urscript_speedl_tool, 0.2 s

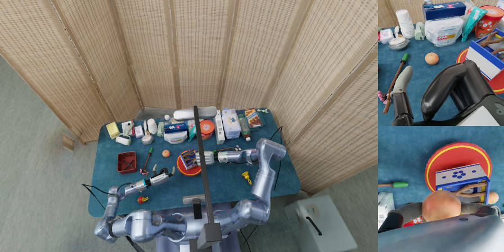R 57 1114 485, -12 94 32, -97 -3 -25, 47, tips -10 88 125, -22 132 146, -32 80 99, -43 85 79, -59 88 69. L -168 1156 453, 11 50 86, 99 0 -13, 100, tips 19 69 140, 28 158 142, 27 81 76, 46 85 70, 60 86 57. Camera 1324, -1 84 54, 100 2 0

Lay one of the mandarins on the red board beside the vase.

speedl(in_tool([0.122, 0.080, 0.193, -0.13, 0.01, -0.54]), a=5) # right
rq_move(255) # right
set_thumb([0.000, 0.000, 0.000]) # right
set_index([0.000, 0.000, 0.000]) # right
set_middle([0.000, 0.000, 0.000]) # right
set_ring([0.000, 0.000, 0.000]) # right
set_little([0.000, 0.000, 0.000]) # right
speedl(in_tool([0.000, 0.000, 0.000, 0.00, 0.00, 0.00]), a=5) # left
rq_move(0) # left
set_thumb([0.000, 0.000, 0.000]) # left
set_index([0.000, 0.000, 0.000]) # left
set_middle([0.000, 0.000, 0.000]) # left
set_ring([0.000, 0.000, 0.000]) # left
set_little([0.000, 0.000, 0.000]) # left
